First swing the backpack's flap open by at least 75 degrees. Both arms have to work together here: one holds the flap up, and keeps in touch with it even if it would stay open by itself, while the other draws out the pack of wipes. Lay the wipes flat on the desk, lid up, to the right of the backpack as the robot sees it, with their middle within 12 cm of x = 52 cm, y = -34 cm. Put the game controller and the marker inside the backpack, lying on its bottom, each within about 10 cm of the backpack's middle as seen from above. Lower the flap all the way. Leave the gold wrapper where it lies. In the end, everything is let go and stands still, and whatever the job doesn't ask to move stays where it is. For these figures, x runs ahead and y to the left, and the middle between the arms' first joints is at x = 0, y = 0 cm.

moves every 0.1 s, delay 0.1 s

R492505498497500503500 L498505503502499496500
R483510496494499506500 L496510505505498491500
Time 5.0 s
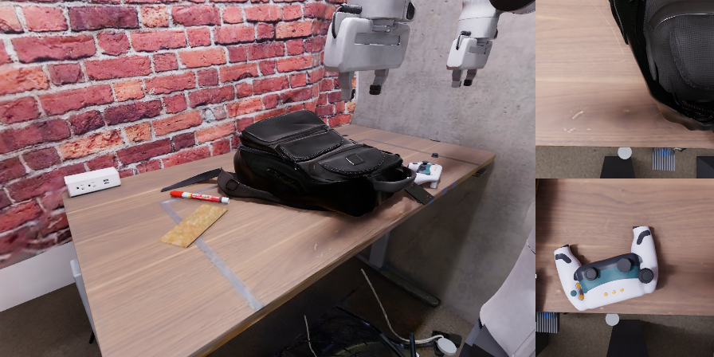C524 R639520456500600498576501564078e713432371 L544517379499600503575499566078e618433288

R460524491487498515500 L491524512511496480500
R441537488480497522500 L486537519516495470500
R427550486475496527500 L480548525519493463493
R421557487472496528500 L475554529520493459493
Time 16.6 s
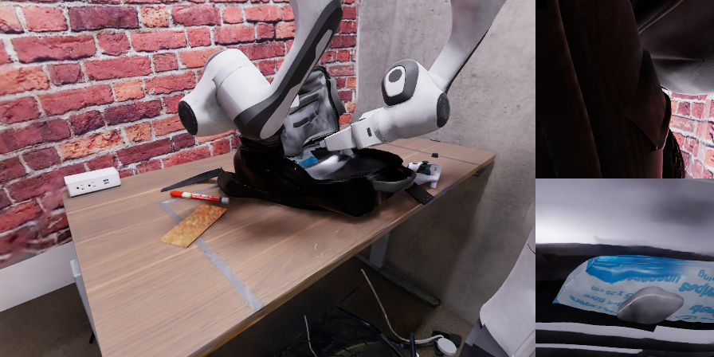C524 R546556444436541565431505428078e647442409 L508527439563500578424520562013e555451354

R501498500
R501498499
R501498499
R501498499
R501498499
R501498500
R501498500
R500498500
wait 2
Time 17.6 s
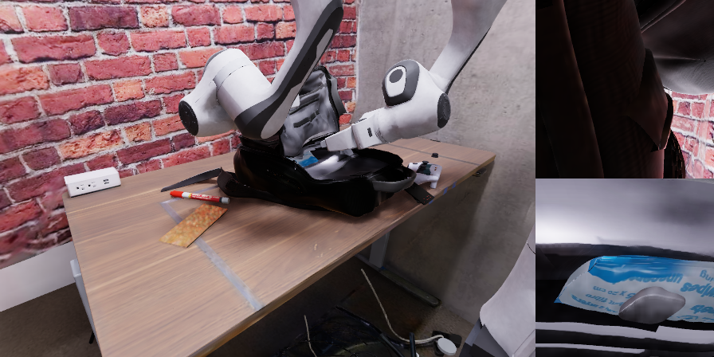C524 R546556444436541565431506428078e647442409 L509527439563500578424520562013e555450354

hold
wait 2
R497509502501499500500
R494517504503498501500
R487534508506496503500
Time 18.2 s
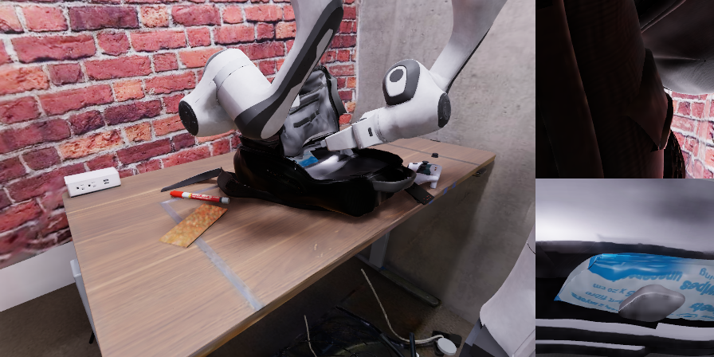C524 R546556444435540565431506428078e647442409 L509527439563500578424520562013e555450354

R480551512508495504500
R476556513508495504500
R473555513508496503500
R472541513506497504500
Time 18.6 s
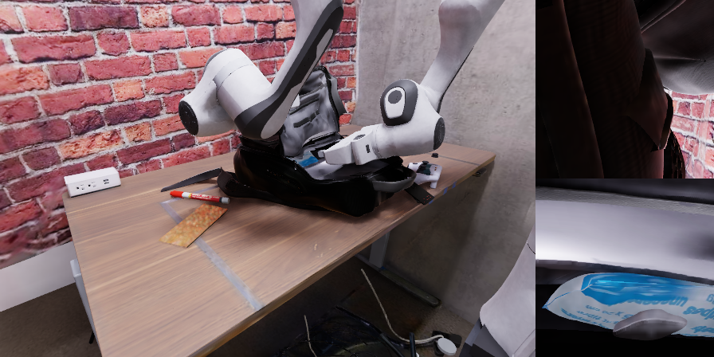C524 R544565447430531564435510425078e640448412 L509527439563500578424520562013e555450354

R473527513505498504500
R474515513503499504500
R476508513503499504500
R477505514503499504500
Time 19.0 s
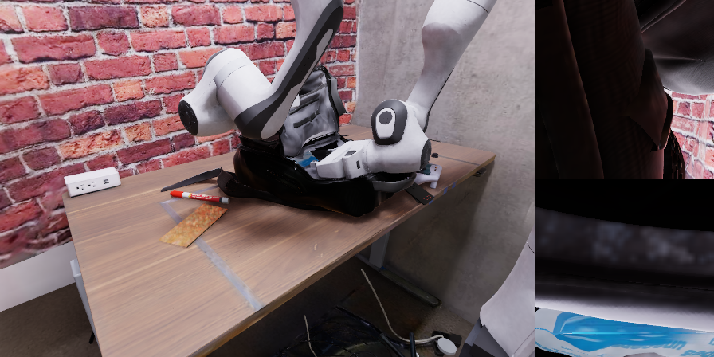C524 R539571449428525564437512424078e633456414 L509527439563500578424520562013e555450354

R478506514503499504500
R479507514503499504500
R479508513503499504500e484519497
R479509513503499504500e484519496
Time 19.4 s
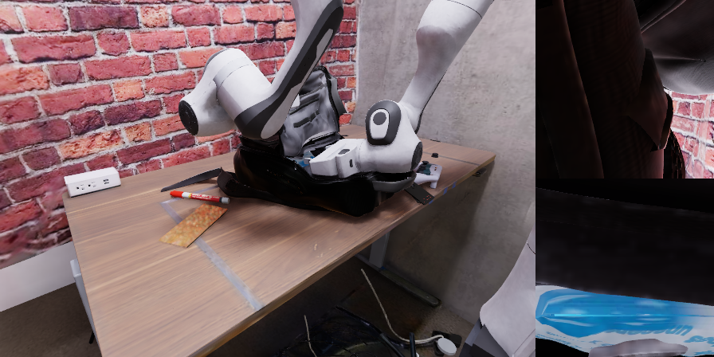C524 R535570452426521564437512423078e632457415 L509527439563500578424520562013e555450354

R479508513503499504500
R479508512503498504500
R479508513503498504500
R479508515503498503500
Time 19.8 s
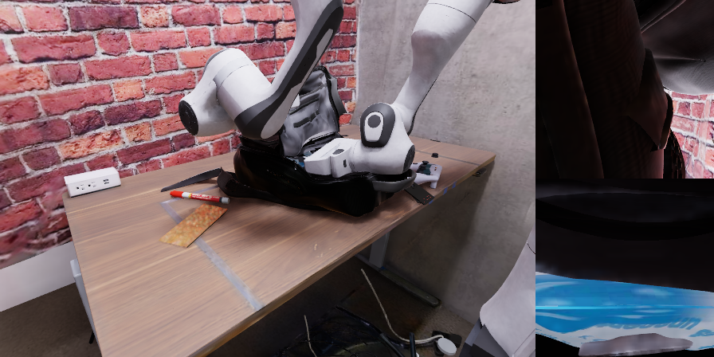C524 R531569455424515563438511422078e630460414 L509527439563500578424520562013e555450354

R479508515502498503500
R479508515502499503500e485520495
R480509515502499503500e484521494
R480509513502499502500
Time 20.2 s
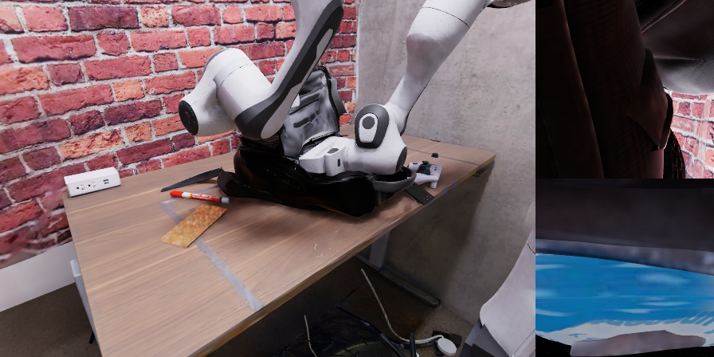C524 R527568458422511562439511421078e628462414 L509527439563500578424520562013e555450354

R480510511501498502500
R483509510
R486508509e490515497
R490508507e491513497
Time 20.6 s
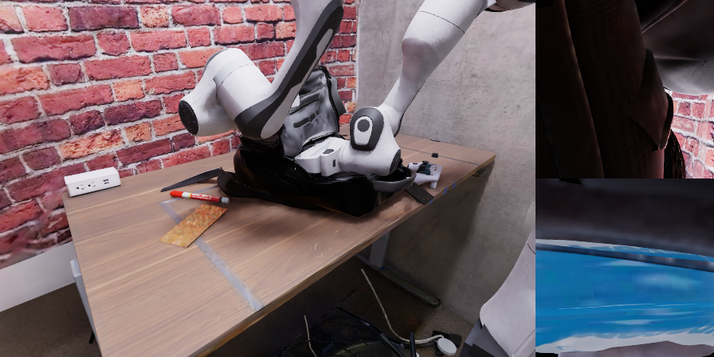C524 R524568460421508561440511421078e626465413 L509527439563500578424520562013e555450354

R491508505
R492509505
R492509505
R493508504
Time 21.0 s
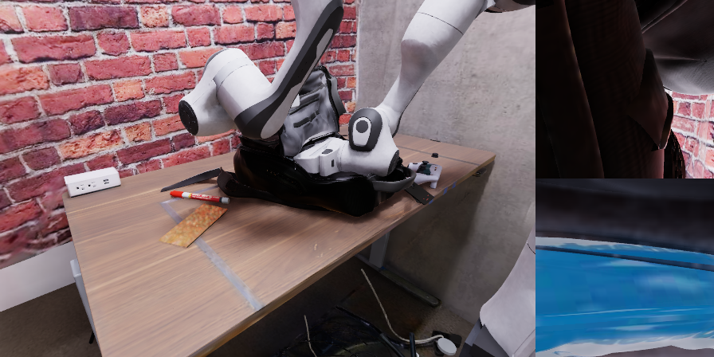C524 R523568460421507561440511420078e625466412 L509527439563500578424520562013e555450354

R495507503
R498505501
R500503500
hold
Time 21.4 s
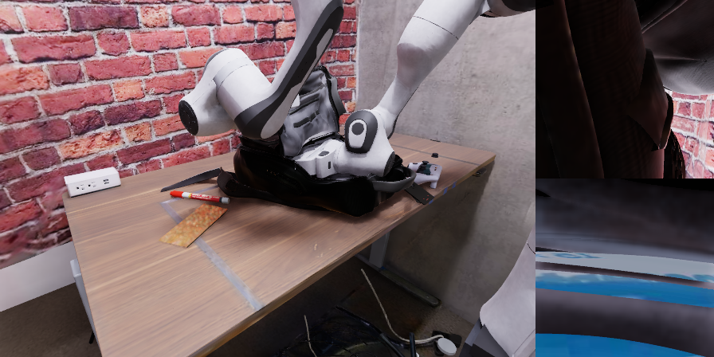C524 R521570461421508560441511420078e624468412 L509527439563500578424520562013e555450354

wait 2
R500503501
R498507502499501500500
R498507502
R498506502
R499506502499501500495e495506491
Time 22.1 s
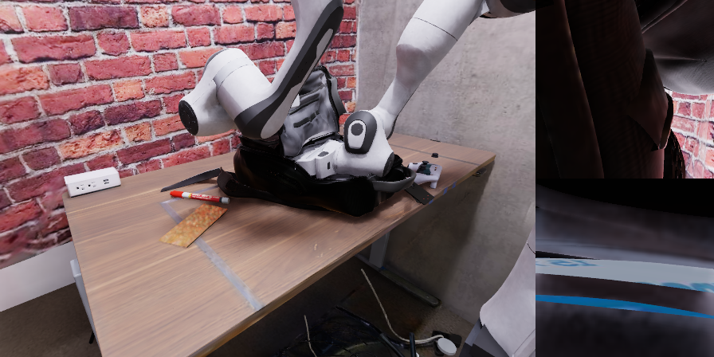C524 R521571461421508560441511420078e624468412 L509527439563500578424520562013e555450354

R500506502499501500495e494506489
R500507501499501500489
R501507499499501500489
R501507499499501500489
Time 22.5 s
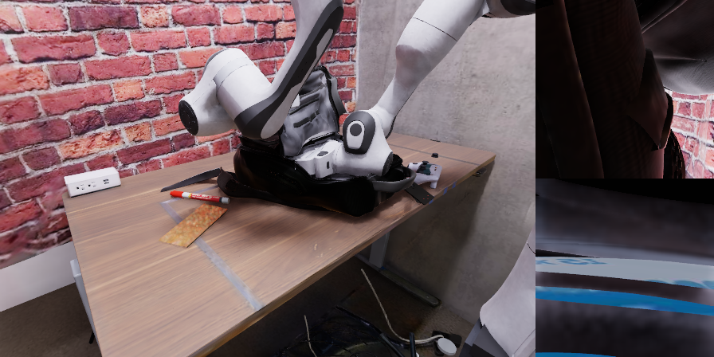C524 R520570462420508560441510420065e623469410 L509527439563500578424520562013e555450354

R503508500499501499489
R503508500499501499494
R503508500499501499494
R503507500499501499494
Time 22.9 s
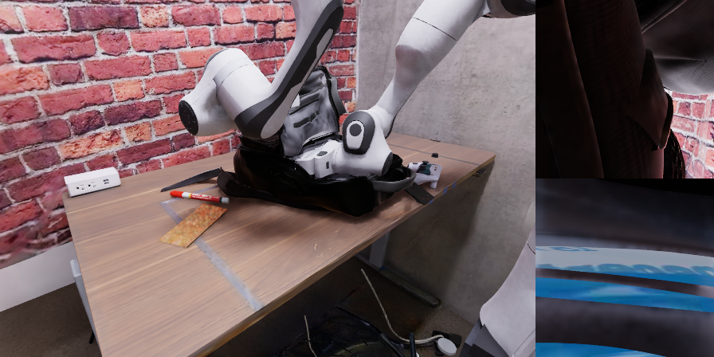C524 R520570462420508560441510420059e623469409 L509527439563500578424520562013e555450354

R503507500499501499504
R503507500
R503507500
R503507500
R503507500
R503507500
R503507500
R508506497498501498500
R513505494497502496500
R520503491495502495500
R527501488494501493500
R533500486494499494500
R539500486494496496500e515473488
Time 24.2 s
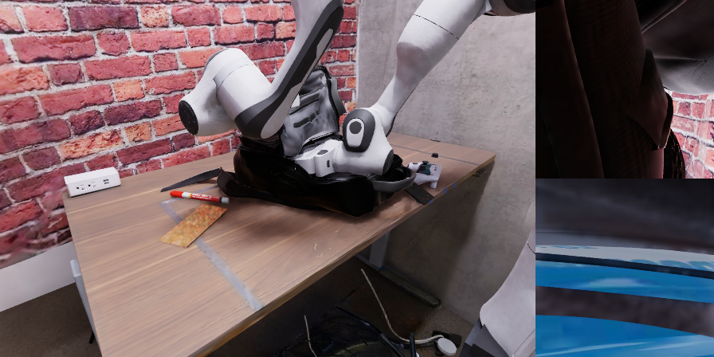C524 R521570461421511560441509420059e624467409 L509527439563500578424520562013e555450354

R539499487495495497500e514475487
R537499489496494498500
R531499491497496499500
R525499493498497499500
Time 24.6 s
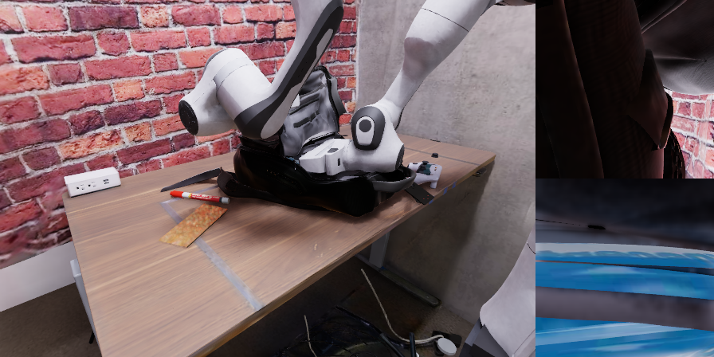C524 R527570459419514557444508418059e625464407 L509527439563500578424520562013e555450354

R520499494
R517499495
R516499495499499499519
R516499495499499499519
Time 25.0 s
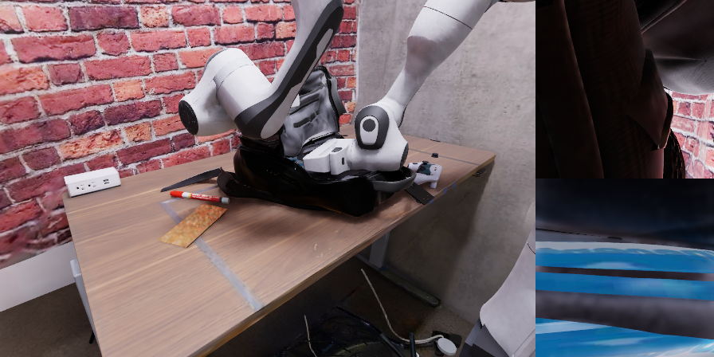C524 R529570459418515556445507417062e626462406 L509527439563500578424520562013e555450354

R514498495500499499513
R508495497
R503493499
R500493500
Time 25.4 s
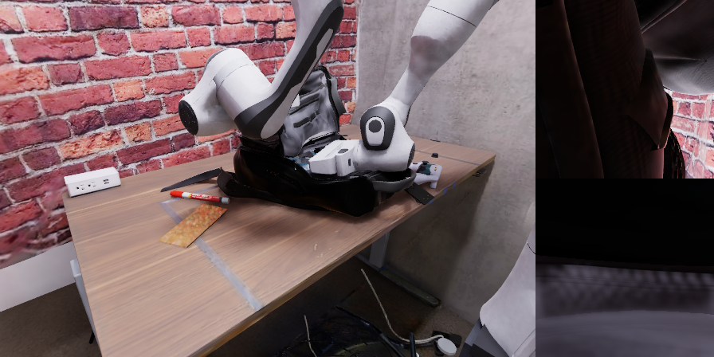C524 R533571457418517555445507416077e627461406 L509527439563500578424520562013e555450354

R498495500
R498498501
R503499497
R509499493
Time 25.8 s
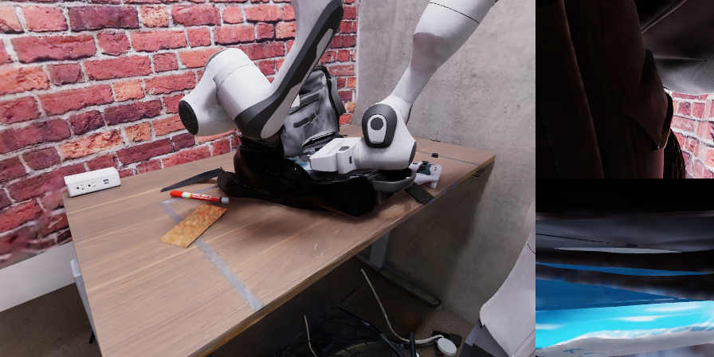C524 R533569457418516555446507416077e628459406 L509527439563500578424520562013e555450354

R515495487
R520491484
R524481479495506495500e521472484
R526473477490512490500e531464483
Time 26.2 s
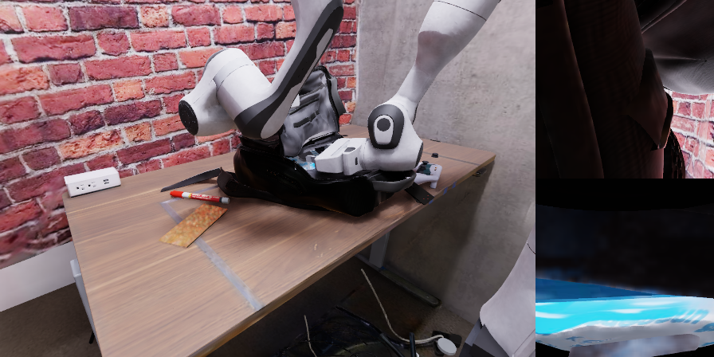C524 R536569454418516554446507416077e630456404 L509527439563500578424520562013e555450354

R526466475487516486500
R525461473486517484500
R521466478489513486500
R518475484491510489500
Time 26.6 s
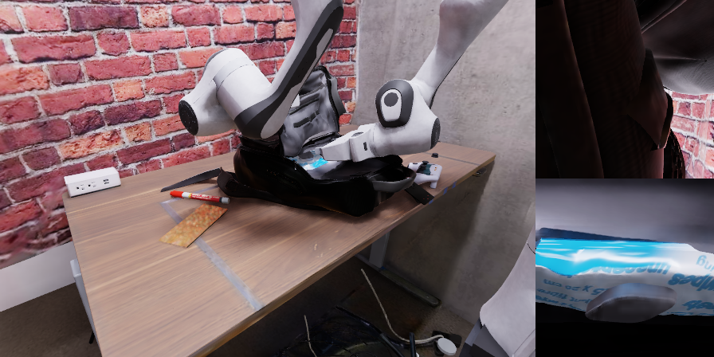C524 R543560447428531562435504424077e639447400 L509527439563500578424520562013e555450354

R513488492494506492500
R508497497497504494500
R504502499498503495500
R501504499498502496500
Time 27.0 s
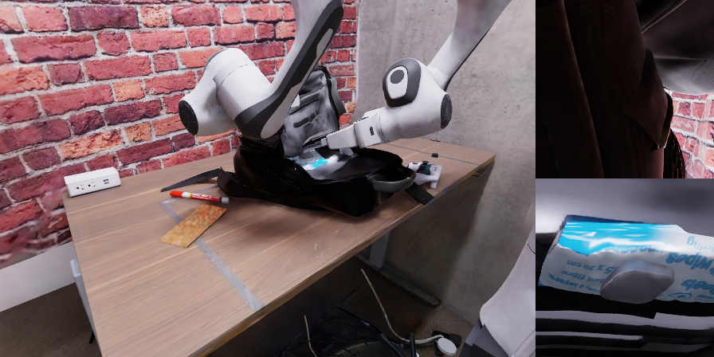C524 R547555444434538564432504427077e645442399 L509527439563500578424520562013e555450354

R499503498498502497500
R498502499499501497500
R497501499
R496500500
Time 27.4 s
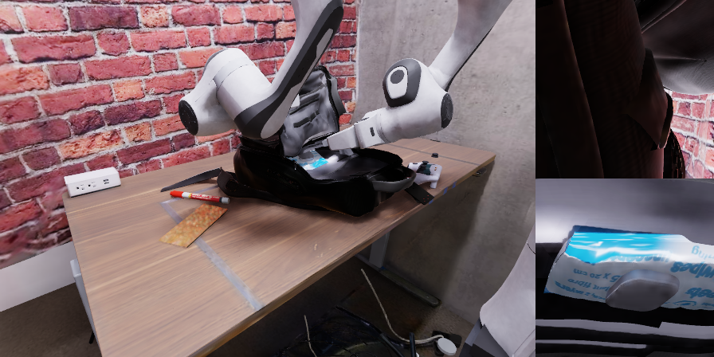C524 R548555444435540565431505428077e645442399 L509527439563500578424520562013e555450354

R496500500
R496499501
R497500501
R498501501
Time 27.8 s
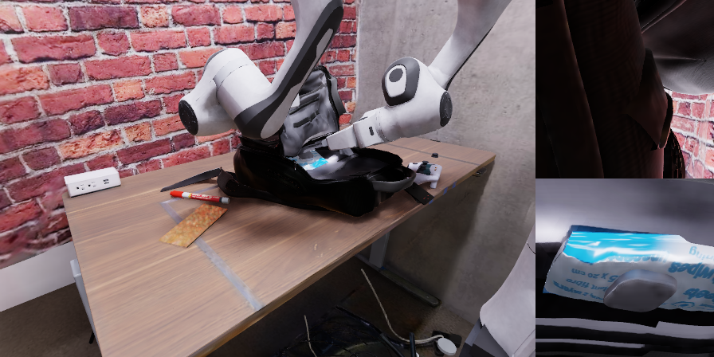C524 R547555444436541565431505428077e645442399 L509527439563500578424520562013e555450354

R499502501
R500502500
R500502500
R497510503501500501500
R495517505503501501500
R489532512506501503500
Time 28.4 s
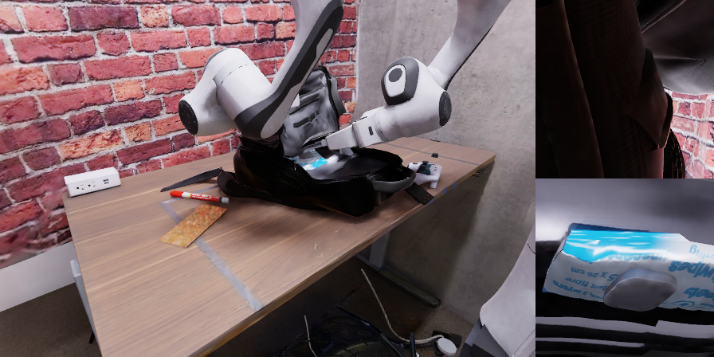C524 R547556444436541565431506428077e644443399 L509527439563500578424520562013e555450354

R483544517509501506500
R480547517510500507500
R478546515510499508500
R476533511508498508500
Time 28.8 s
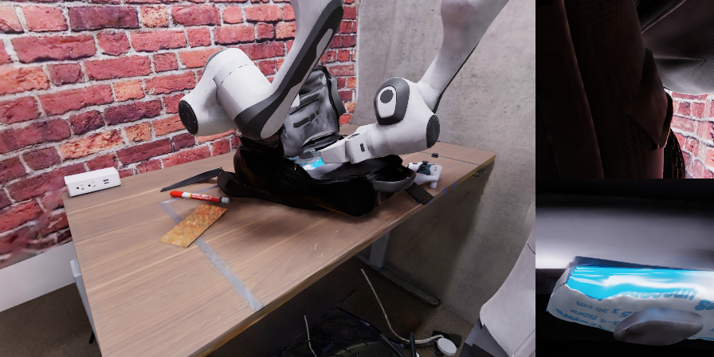C524 R545566449437535570429511431077e636449399 L509527439563500578424520562013e555450354

R476519509506497508500
R476506508505497508500
R477498509505497509500
R479495510504497509500
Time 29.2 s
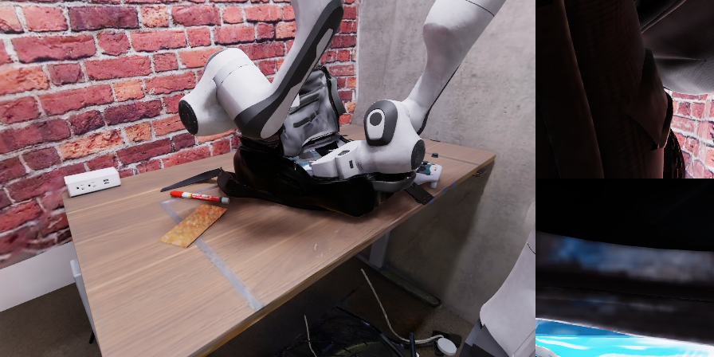C524 R539572452436527572428513432077e629458399 L509527439563500578424520562013e555450354

R480496511504497508500
R481497511504497508500
R482498512504498508500
R482499512504498508500
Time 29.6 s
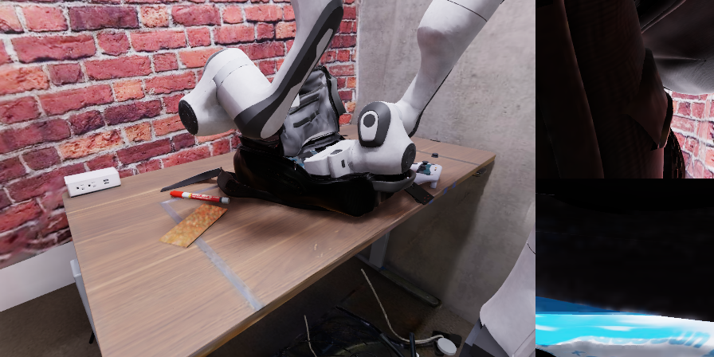C524 R535571455435522573428512432077e627460399 L509527439563500578424520562013e555450354

R482499511504498507500
R484500510504498507500
R485499510503498507500
R489500507502498506500
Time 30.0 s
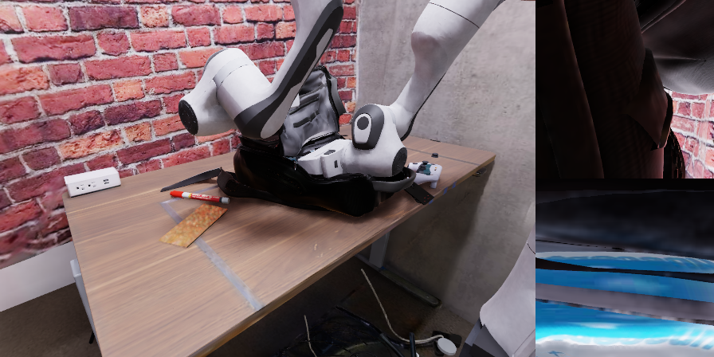C524 R531570458435517574427512433077e625463399 L509527439563500578424520562013e555450354

R492500505501498505500
R494500503501498505500
R496500502501497504500
R496500502501498504500
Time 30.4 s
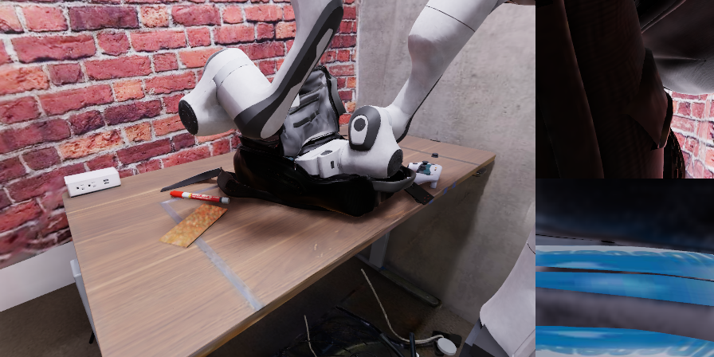C524 R529570459435515574427512433077e624465400 L509527439563500578424520562013e555450354

R497499502501498504500
R497500501500498504500
R498500500500498503500
hold
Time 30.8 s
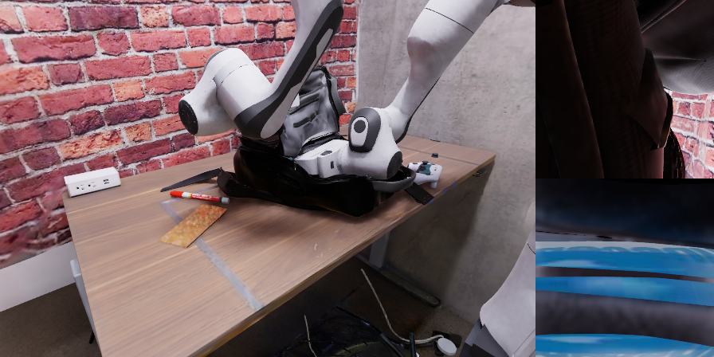C524 R528570459433513573428511432077e624465400 L509527439563500578424520562013e555450354

hold
hold
hold
hold
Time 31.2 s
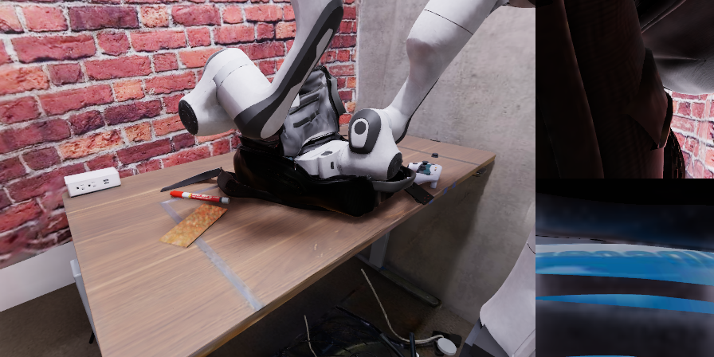C524 R528570459432512572428509431077e623466400 L509527439563500578424520562013e555450354

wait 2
R499503502
R497507504
R497507504
R498507503
R498506501500500499496
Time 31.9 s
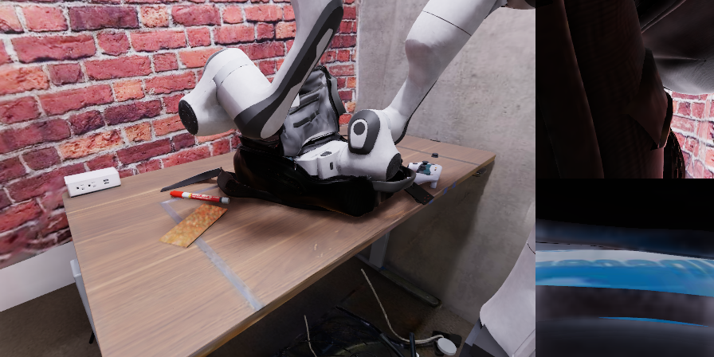C524 R528571460432512573428509431077e623466401 L509527439563500578424520562013e555450354

R499505501
R499505501500500499489
R500506501500500499489
R501505501500500499489
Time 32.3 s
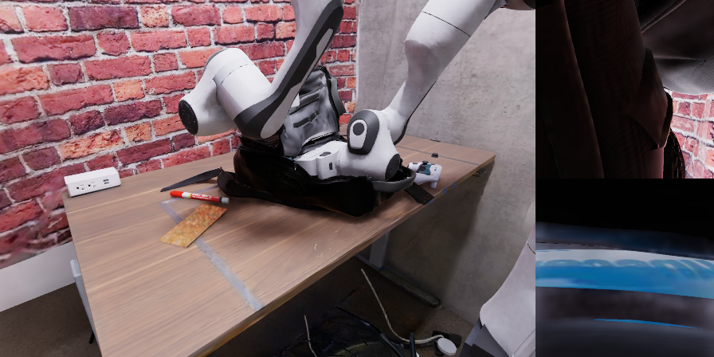C524 R527571460432512572428509431069e623466401 L509527439563500578424520562013e555450354

R501506500499500499489
R501506500499500499494
R501506500499500499494
R501506500499500499494
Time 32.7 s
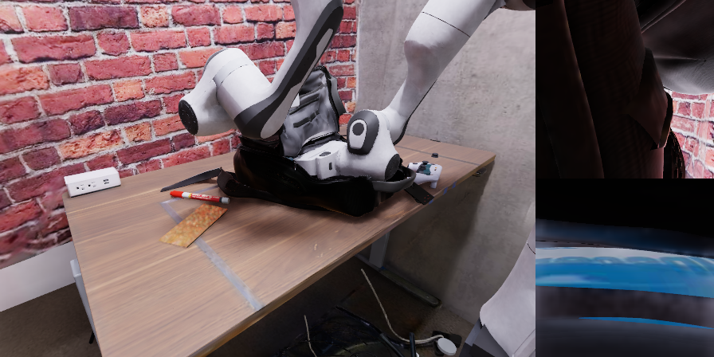C524 R527571460432511573428509431058e623467401 L509527439563500578424520562013e555450354

R501506500499500499504
R501506500
R501505500
R501505500
R501505500
R501505500
R501505500
R506504496497499497500
R511503492495498494500
R520501487491497493500
R528498482488496492500
R539496475485497493500
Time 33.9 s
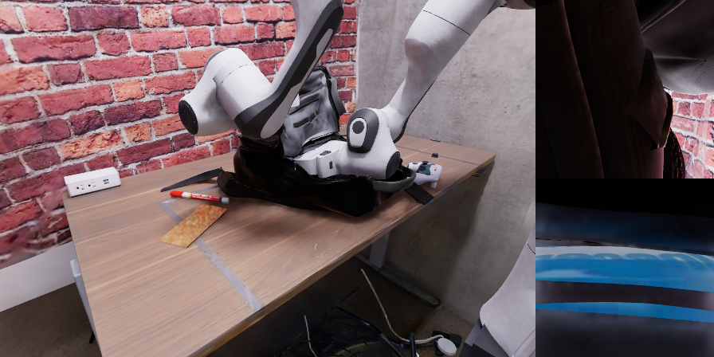C524 R527571460431514571429509430058e624465401 L509527439563500578424520562013e555450354

R548493469484499495500
R554490462484501495500
R557487456484502496500
R558482452484504495500
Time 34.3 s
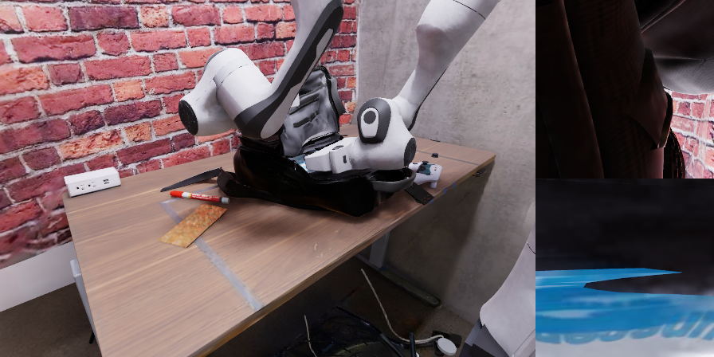C524 R534570455431525568431505428058e628459401 L509527439563500578424520562013e555450354

R558478450484506495500
R557469451481509495500
R555460452479510494500
R546441463478510492500
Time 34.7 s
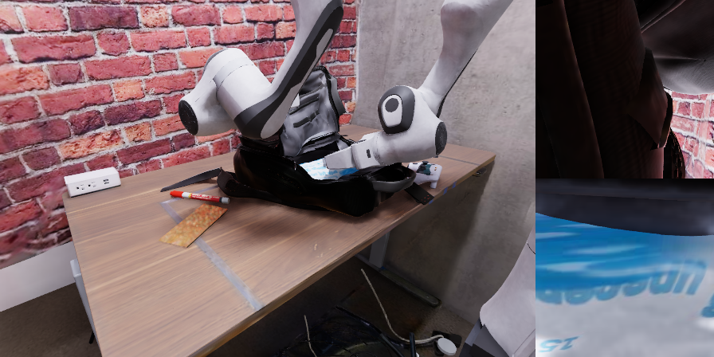C524 R549569441436541565427496431058e638448399 L509527439563500578424520562013e555450354

R538426475478510490500
R531414489478509488500
R528411499478508488500
R524430501484504492500
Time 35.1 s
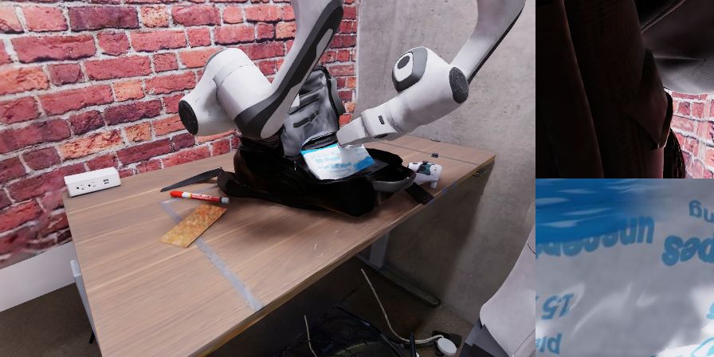C524 R556554435450562560419492442058e654437400 L509527439563500578424520562013e555450354

R539447513483504493500
R555462522480505492500
R571477534478506491500
R580483542477506493500
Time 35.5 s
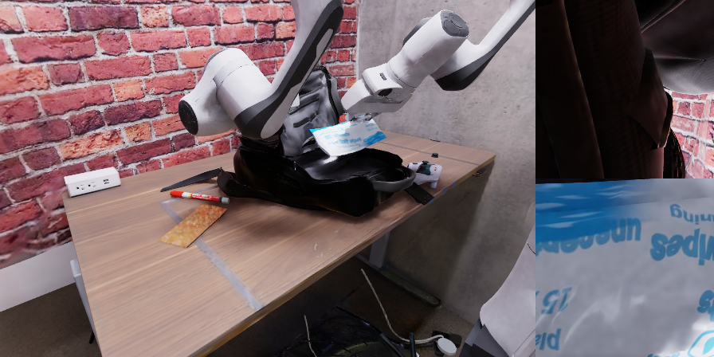C524 R564540442462577552414491450058e669430402 L509527439563500578424520562013e555450354

R585487543478505495500
R585490541478505496500
R582491538478505497500
R578491537477504498500
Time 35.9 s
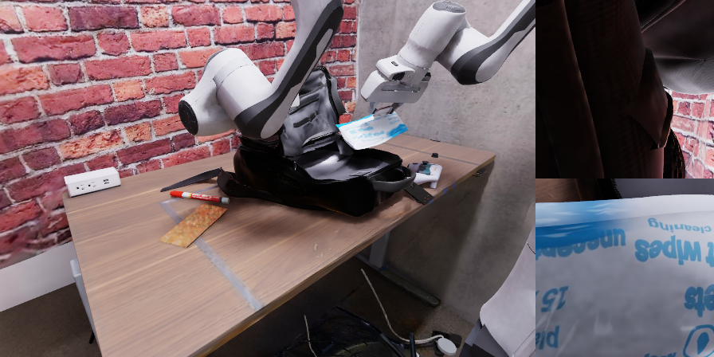C524 R587539462476589538408492461058e682428406 L509527439563500578424520562013e555450354

R570493540480503502500
R561494543483502505500e544502509
R551496549486502509500e529503513
R544498554488501510500
